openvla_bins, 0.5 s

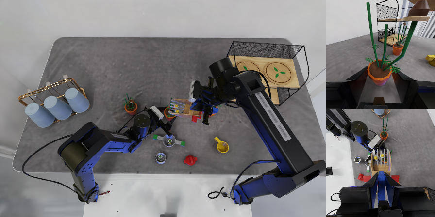R 114 -8 708, -48 27 84, 23 -88 41, 14. L 33 21 883, 73 -44 53, 65 69 -32, 59. Camera 887, -1 -41 -91

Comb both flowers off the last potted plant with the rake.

160 158 140 141 110 157 0 141 89 151 128 123 119 49
